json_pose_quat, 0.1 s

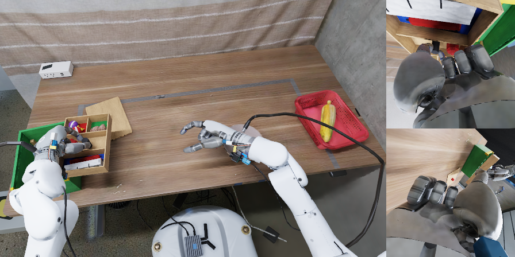R 444 40 175, -12 87 -48, -97 1 26, 69, tips -59 -123 235, -55 -205 236, -20 -142 134, 1 -143 131, 21 -149 124. L 499 364 190, 23 -28 -93, 71 70 -4, 18, tips -62 152 217, -63 179 218, -32 149 122, -11 150 120, 9 156 113. Camera 68 86 850, 53 -10 -84, -18 -98 0
{"right": {"position": [0.444, 0.040, 0.175], "rotation": [0.273, -0.558, 0.655, 0.431], "gripper": 0.069, "thumb": [-0.059, -0.123, 0.235], "index": [-0.055, -0.205, 0.236], "middle": [-0.020, -0.142, 0.134], "ring": [0.001, -0.143, 0.131], "little": [0.021, -0.149, 0.124]}, "left": {"position": [0.499, 0.364, 0.190], "rotation": [0.161, 0.374, 0.909, -0.090], "gripper": 0.018, "thumb": [-0.062, 0.152, 0.217], "index": [-0.063, 0.179, 0.218], "middle": [-0.032, 0.149, 0.122], "ring": [-0.011, 0.150, 0.120], "little": [0.009, 0.156, 0.113]}}

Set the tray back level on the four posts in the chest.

{"right": {"gripper": 0.072, "thumb": [-0.059, -0.124, 0.235]}, "left": {"position": [0.502, 0.403, 0.191], "rotation": [0.163, 0.358, 0.915, -0.092], "gripper": 0.000, "thumb": [-0.063, 0.151, 0.217], "index": [-0.063, 0.178, 0.218], "little": [0.009, 0.157, 0.113]}}
